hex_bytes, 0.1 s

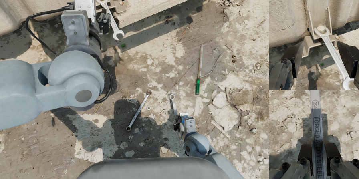R 234 1121 259, -7 82 56, 99 0 13, 14. L -113 460 416, -4 43 90, 100 0 4, 50. Camera 1185, 0 93 36, 100 0 0

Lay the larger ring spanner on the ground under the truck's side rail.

8857EF8627FD8027F7FFF80080080080080080082A
